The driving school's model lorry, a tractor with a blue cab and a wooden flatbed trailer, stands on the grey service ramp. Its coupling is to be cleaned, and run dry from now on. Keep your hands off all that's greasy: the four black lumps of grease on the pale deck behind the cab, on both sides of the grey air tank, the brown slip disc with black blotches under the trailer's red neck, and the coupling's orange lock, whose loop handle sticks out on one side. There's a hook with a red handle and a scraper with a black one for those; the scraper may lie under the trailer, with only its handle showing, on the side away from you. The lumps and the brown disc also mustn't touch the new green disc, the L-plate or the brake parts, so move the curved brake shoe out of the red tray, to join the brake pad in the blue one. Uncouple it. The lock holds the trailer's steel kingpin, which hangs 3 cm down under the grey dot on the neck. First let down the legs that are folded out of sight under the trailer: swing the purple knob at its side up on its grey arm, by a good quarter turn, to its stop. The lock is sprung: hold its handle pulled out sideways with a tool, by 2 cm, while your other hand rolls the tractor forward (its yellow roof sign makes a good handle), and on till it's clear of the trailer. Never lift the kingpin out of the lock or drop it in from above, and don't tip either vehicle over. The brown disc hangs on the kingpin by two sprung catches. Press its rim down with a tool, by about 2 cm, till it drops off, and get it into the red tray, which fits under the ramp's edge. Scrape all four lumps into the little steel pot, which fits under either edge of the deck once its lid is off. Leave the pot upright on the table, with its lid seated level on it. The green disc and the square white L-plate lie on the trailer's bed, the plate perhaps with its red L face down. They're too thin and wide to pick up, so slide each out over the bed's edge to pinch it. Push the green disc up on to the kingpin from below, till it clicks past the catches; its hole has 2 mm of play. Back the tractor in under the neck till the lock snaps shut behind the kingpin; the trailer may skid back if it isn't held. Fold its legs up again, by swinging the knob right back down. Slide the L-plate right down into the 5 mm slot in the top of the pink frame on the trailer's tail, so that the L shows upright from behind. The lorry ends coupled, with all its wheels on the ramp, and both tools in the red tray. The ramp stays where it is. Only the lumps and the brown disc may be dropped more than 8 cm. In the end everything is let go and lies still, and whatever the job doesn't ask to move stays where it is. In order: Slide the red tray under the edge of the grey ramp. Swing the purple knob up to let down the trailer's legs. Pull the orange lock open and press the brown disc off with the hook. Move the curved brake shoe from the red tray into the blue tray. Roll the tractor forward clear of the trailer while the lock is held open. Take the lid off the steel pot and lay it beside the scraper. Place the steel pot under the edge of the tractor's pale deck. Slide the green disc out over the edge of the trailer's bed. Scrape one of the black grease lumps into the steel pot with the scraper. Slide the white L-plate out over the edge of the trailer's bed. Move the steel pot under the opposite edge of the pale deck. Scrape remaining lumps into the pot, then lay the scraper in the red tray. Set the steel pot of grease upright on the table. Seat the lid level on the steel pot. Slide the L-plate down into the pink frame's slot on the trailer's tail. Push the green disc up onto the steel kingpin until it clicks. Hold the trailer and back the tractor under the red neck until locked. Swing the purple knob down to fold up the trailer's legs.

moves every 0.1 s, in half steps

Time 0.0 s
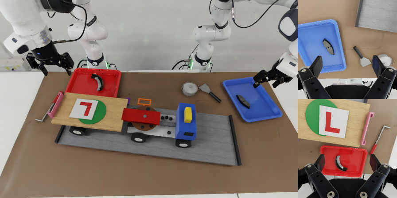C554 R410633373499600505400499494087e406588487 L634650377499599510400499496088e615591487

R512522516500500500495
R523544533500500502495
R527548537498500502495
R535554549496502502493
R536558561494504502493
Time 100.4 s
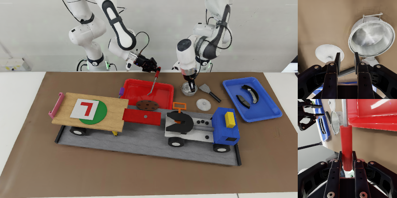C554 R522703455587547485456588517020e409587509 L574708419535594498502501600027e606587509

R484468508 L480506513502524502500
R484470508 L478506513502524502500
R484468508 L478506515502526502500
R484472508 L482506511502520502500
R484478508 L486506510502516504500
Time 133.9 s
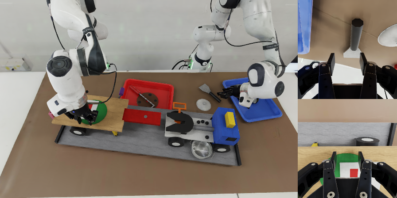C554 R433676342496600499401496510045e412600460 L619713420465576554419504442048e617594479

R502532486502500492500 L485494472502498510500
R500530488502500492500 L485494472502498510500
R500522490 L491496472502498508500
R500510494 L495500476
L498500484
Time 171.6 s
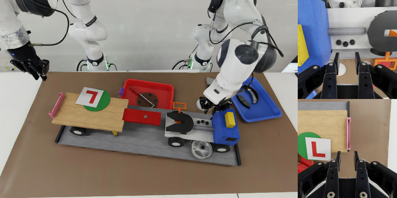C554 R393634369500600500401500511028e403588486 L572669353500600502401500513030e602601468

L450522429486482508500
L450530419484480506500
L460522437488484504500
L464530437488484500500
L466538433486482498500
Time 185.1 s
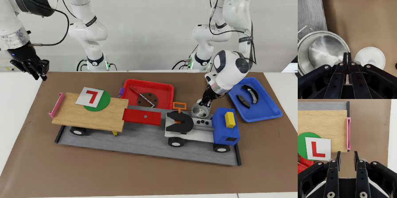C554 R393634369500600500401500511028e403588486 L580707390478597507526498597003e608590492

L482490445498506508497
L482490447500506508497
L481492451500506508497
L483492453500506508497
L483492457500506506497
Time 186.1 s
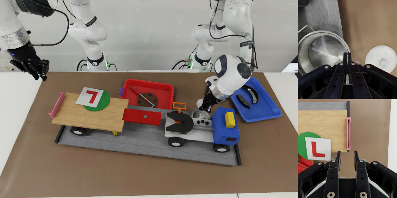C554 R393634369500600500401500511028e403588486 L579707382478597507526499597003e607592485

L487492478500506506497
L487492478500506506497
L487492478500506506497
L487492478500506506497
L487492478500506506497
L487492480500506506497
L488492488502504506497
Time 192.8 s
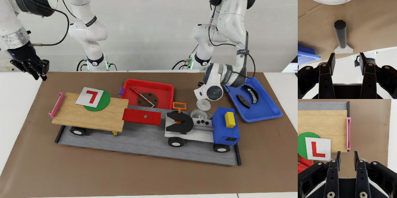C554 R393634369500600500401500511028e403588486 L602712431527567569409495541047e604595478

L524506509496500488500
L524506509496500488500
L524506509496500488500
L524506509496500488500
L524506509496500488500
L518506509496500490500
L510504506498500494500
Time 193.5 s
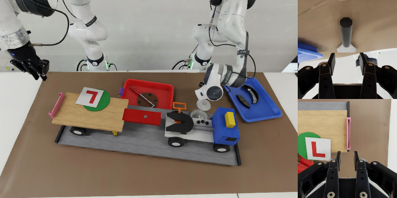C554 R393634369500600500401500511028e403588486 L605713432530566569409499541047e605595478

L504502502
hold
hold
hold
hold
hold
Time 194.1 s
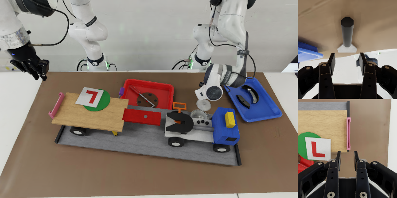C554 R393634369500600500401500511028e403588486 L605713432531566569409500541047e605595478

hold
hold
hold
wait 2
L504516510
L507530520
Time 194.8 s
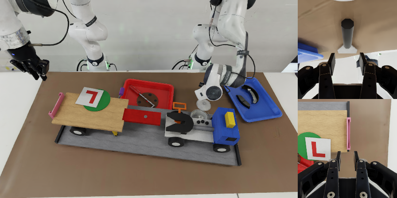C554 R393634369500600500401500511028e403588486 L605714432531566568409500541047e605595478

L507530520
L509532522
L507528518
L508528516
L508526512
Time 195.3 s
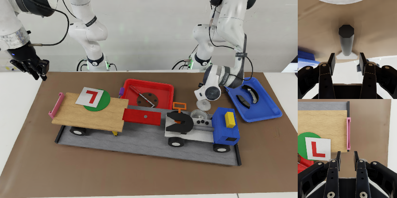C554 R393634369500600500401500511028e403588486 L607720436531567568409500541047e605595477

L506520508
L504518506
L504516506
L504518506
L506520506
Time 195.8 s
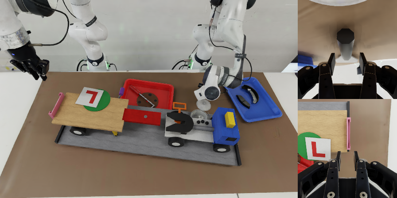C554 R393634369500600500401500511028e403588486 L607723438531567568409500541047e605595477

L506518504
L504514502
L502510500
L502508496
L502506496
L502506496
L502506496
L500506496
L500506496
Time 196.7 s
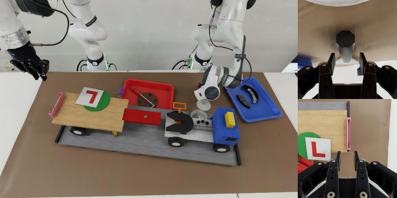C554 R393634369500600500401500511028e403588486 L608724439531567568409500541047e605595477

L500506496500500500460
L500506496500500500460
L502506496502500500460
L502504498502500500471
L502504498502500500480
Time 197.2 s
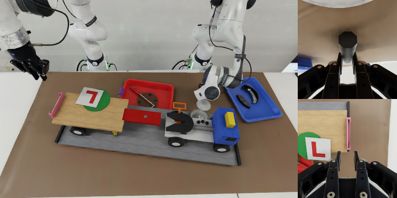C554 R393634369500600500401500511028e403588486 L608724439531567567409500541020e605595478

L502504498502500500480
L502504498502500500480
L502504498
L502504498
L502504498
L500504498
L500504498
L500504498
L500504498
L500504498
L500504498
L500504498
L500504498
L500504498
L500480498
L500454498
L498422498500502500490
L494392494496502500490
L476362487486504506490
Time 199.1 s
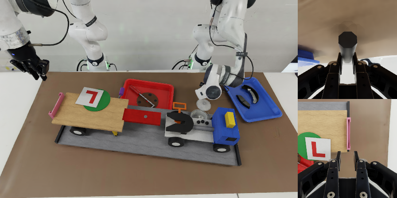C554 R393634369500600500401500511028e403588486 L608718438531566568409501541020e606594480

L458342483476508509490
L437336476468512515490
L442374488476510515490
L432380488475510517490
L423388480473508521490
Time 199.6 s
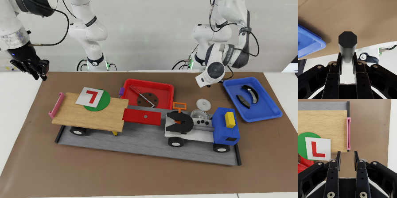C554 R393634369500600500401500511028e403588486 L601696431532578554411505545020e607589497

L409382465471508523490
L401376451467508527490
L400374443463508527490
L402378433461506529490
L404386423459504531490
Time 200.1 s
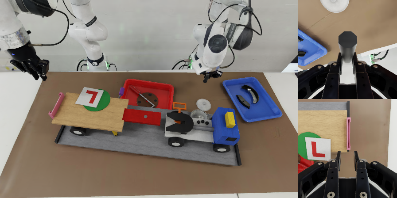C554 R393634369500600500401500511028e403588486 L587678418523592533412505547020e608587506

L414402423461502529490
L426418428465500525490
L432428434467498523490
L438436434469494523490
L440440430467492523490
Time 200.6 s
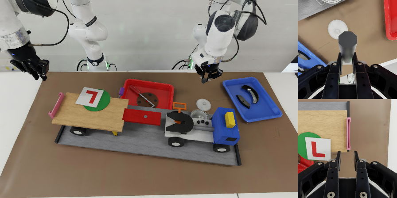C554 R393634369500600500401500511028e403588486 L577667402511599511411505545020e608587508

L446442432469490523490
L452448427469488521490
L458452421469486521490
L464456423471486521490
L468464417471486521490
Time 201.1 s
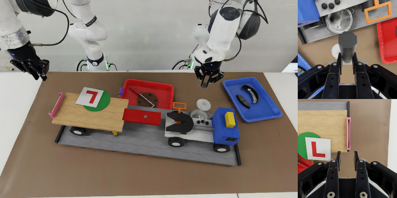C554 R393634369500600500401500511028e403588486 L572661387502600491408506538020e608587507

L473468411471484521490
L475472413473484519490
L481478411473482519490
L485482410471482517490
L489482412472482515490
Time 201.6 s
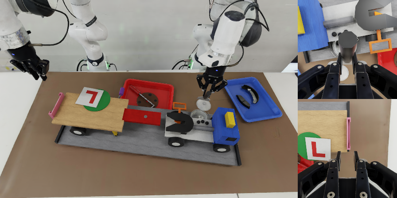C554 R393634369500600500401500511028e403588486 L571660369496596472404504528020e607588503

L496488416472482513490
L502490424474482511490
L506490434476484509490
L508490446480486507490
L505488464484490504490
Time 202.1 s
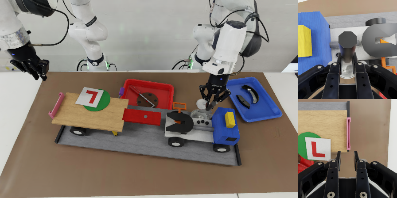C554 R393634369500600500401500511028e403588486 L572662356493591460402501519020e607589497

L505486472486492504490
L503484478488492504490
L505484480490492504490
L505484482490492502490
L505484482490492502490
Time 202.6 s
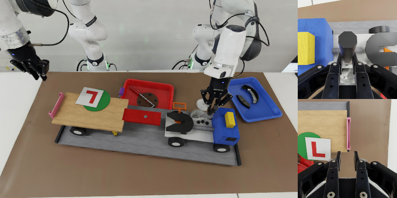C554 R393634369500600500401500511028e403588486 L573663351495589455401501514020e606589494

L503484482490492502490
L503484482490492502490
L502484486492494502490
L500482490492496502490
L498478494494498502490
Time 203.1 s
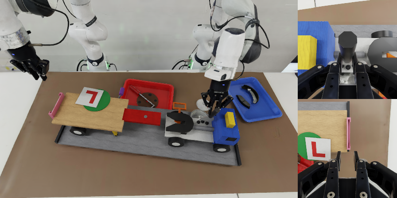C554 R393634369500600500401500511028e403588486 L574665349496588453401501511020e606590493

L498476496494498502490
L496476498494498502490
L496476498494498502490
L496476498494498502490
L498476498
L498476500
L498480502
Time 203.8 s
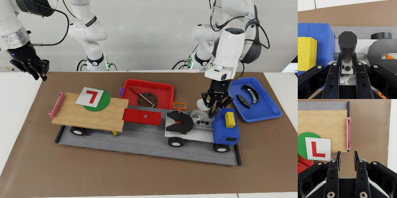C554 R393634369500600500401500511028e403588486 L574664348495587452401501511020e606590493

L498480502
L498480502
L498480502
L498480502
L498480502
L500482504
L500484506
L500486506
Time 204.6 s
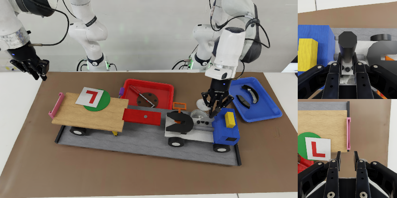C554 R393634369500600500401500511028e403588486 L574663347495587450401500510020e606590493

L500490506
L500494506
L500494506
L500494506
L500494506
L500494506
L500494506
L500494506
L500496506
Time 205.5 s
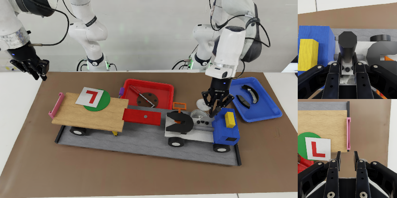C554 R393634369500600500401500511028e403588486 L574662348495586450401500510020e606590493

L500500506
L500502506
L502504504
L502504504
L504504504
L504520504
L506536502502498500490
L506548502
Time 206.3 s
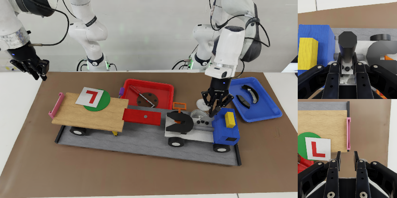C554 R393634369500600500401500511028e403588486 L574662348495586450400501510020e606589494

L504552500
L500554496
L498554492
L498554490
L498554488
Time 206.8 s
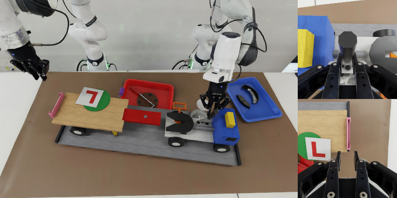C554 R393634369500600500401500511028e403588486 L575670350496587451400501509020e606590493

L498542488
L498530488
L498520488
L498516488
L498514490
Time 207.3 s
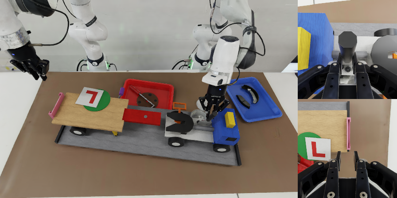C554 R393634369500600500401500511028e403588486 L574673349496587450400500509020e606590491

L498512492
L500508504
L500504516
L499502526
L501500536
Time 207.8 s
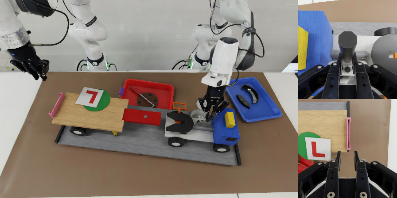C554 R393634369500600500401500511028e403588486 L574675349495587450400500509020e606590491

L503498546
L504498554
L506498556
L506498558
L506498556
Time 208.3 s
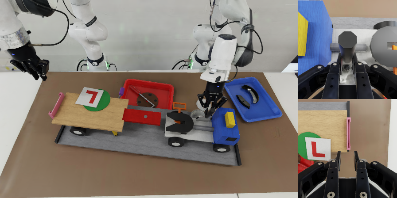C554 R393634369500600500401500511028e403588486 L574675355496587450400500509020e607589496

L504498556
L503498546
L503498534
L501498524
L502496516
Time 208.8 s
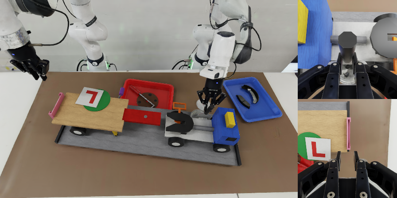C554 R393634369500600500401500511028e403588486 L575675360496587450400501509020e607588501

L500470512
L500444508
L500412506
L500390504
L498398504
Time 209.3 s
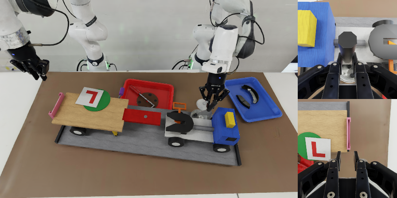C554 R393634369500600500401500511028e403588486 L575665359497586449400502508020e607588504

L494414506
L492448508504502504490
L490474508506504504490
L490488508506504504490
L488492508506504504490
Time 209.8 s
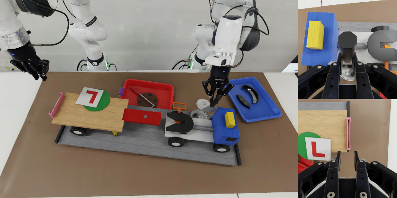C554 R393634369500600500401500511028e403588486 L576658359498586448400502507020e608587506

L488492508506504504490
L488492508506504504490
L488492508504504504490
L488490506504504504490
L488490506504504504490
L488490506504504504490
L488490506504504504490
L488490506504504504490
L490492506504506504490
L494494504504504502490
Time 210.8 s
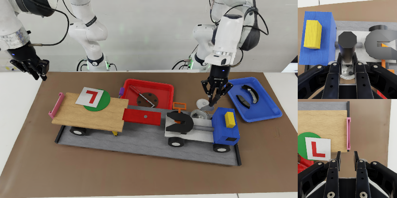C554 R393634369500600500401500511028e403588486 L575657360496586450400500508020e608587506

L500496504
hold
hold
hold
hold
L492504514506496510490
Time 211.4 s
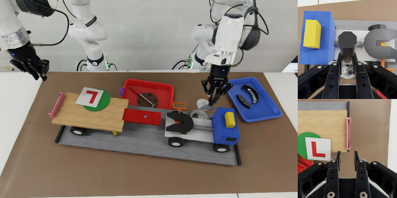C554 R393634369500600500401500511028e403588486 L574657360495587451400499508020e608587506

L481510527509488518490
L469514543517480525490
L462514555521474529490
L458514565525468531490
L456512567527464533490
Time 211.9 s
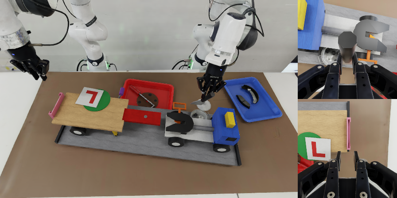C554 R393634369500600500401500511028e403588486 L567660368485591461402482496020e608587507

L456516569527462531490
L456518569529462531490
L458524571529460529490
L458528573529460529490
L458532575529458527490
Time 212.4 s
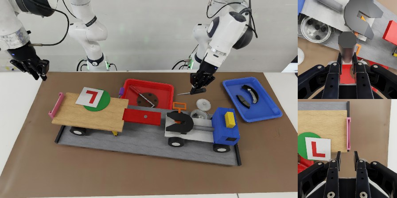C554 R393634369500600500401500511028e403588486 L557662380473593476410466471020e608587510

L458536577531458527490
L458538579531458525490
L458542579531458523490
L460546579531456523490
L458548579533456523490
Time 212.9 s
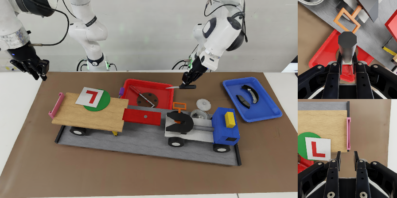C554 R393634369500600500401500511028e403588486 L546668392460591488427460445020e609587513

L460552579533456521490
L460554579533456521490
L476542557524466513490
L478544555522466513490
L474548555524464513490
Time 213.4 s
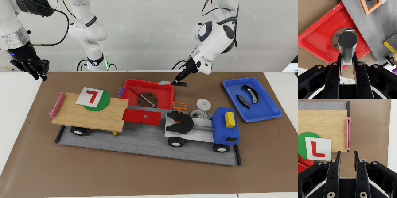C554 R393634369500600500401500511028e403588486 L538675404449586497444464426020e609587515

L481542545520468511490
L477552549522468511490
L474556553524466513490
L481550545520468509490
L479560549522468509490
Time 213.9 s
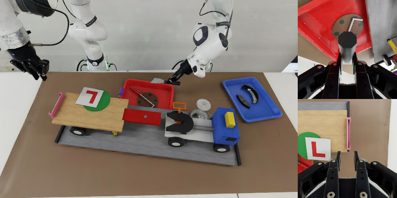C554 R393634369500600500401500511028e403588486 L531683413441580502458471414020e609587515

L476564551524466511490
L479562545522468509490
L481572545524470507490
L479580543528470507490
L479580539528470507490
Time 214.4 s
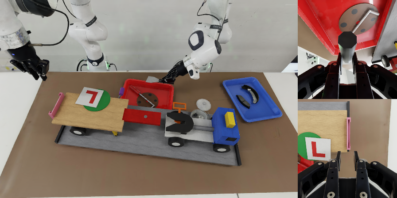C554 R393634369500600500401500511028e403588486 L524692422432573504474481405020e609587514

L481594533530472507490
L481602529530474507490
L485606526528476507490
L494610516522482503490
L500606510518486499490
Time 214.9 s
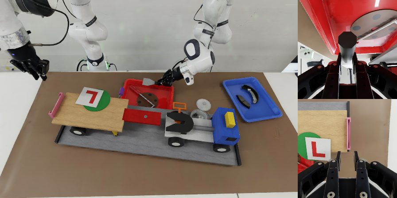C554 R393634369500600500401500511028e403588486 L519705428425566507487495401020e605588506

L506590502512490496490
L508578498508492494490
L506566496504494494490
L506558494502496494490
L504550492502496494490
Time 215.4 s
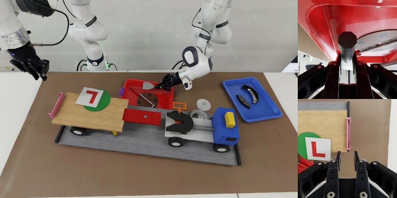C554 R393634369500600500401500511028e403588486 L519715429424565507489499401020e602589499

L504548492502496494490
L504546492502496494490
L504546492502496494490
L504546492502496492490
L504546492502496492490
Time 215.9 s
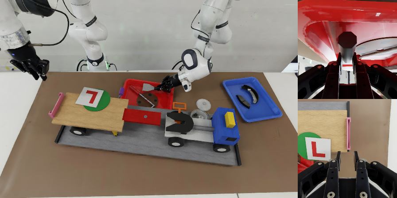C554 R393634369500600500401500511028e403588486 L519719429424565507490500401020e601590495

L504540492502496494490
L504534494500496494490
L504530494500496494490
L506526494502496494490
L506524496502498492490
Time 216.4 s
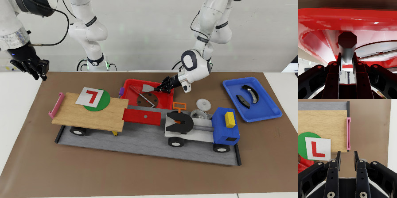C554 R393634369500600500401500511028e403588486 L519720429424565507490499400020e600590494

L506524496502498492490
L506526496502498492490
L506526496502498492490
L506526498502498492490
L506526498502498492490
L508526498502498492490
L508526498502498492490
L508526496502498492490
L508526496502498492490
L508526496502498492490
L508526498502498492490
L508526498502498492490
L506524498502498494490
L504520498502498494490
L504518498502498494490
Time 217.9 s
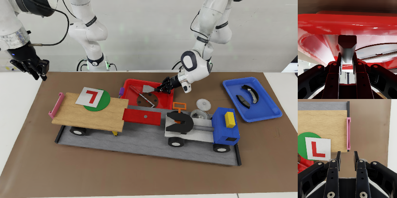C554 R393634369500600500401500511028e403588486 L519721428425565507491499400020e600590493

L502518498
L502518500
L502518500
L502516500
L504516498
L504516498
L504516498
L504516500
L504516500
L502514500
L502512500
L502512500
L502510500
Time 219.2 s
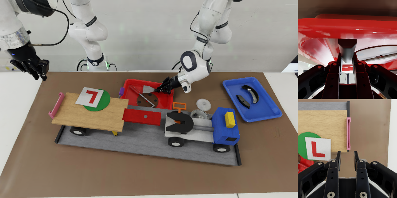C554 R393634369500600500401500511028e403588486 L519722428425566507491499400020e599590493

L502510500502498498515
L502510500502498498515
L500510500502498498515
L502510500502498498508
L512486498
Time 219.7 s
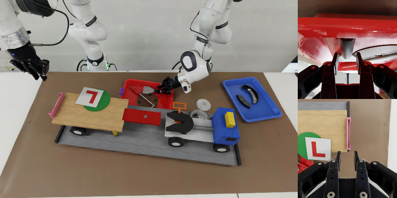C554 R393634369500600500401500511028e403588486 L519722428425566506491499400035e599590493

L524464499
L540438497504498492500
L558416500506498488500
L578414498511492476500
L594426499517488466500
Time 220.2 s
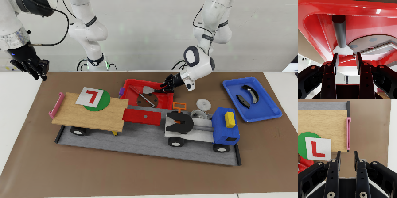C554 R393634369500600500401500511028e403588486 L525712424430571508491502400035e603589500

L584452508515488470500
L588466505517488466500
L594478499517486462500
L582484496517488466500
L581478480515484466495
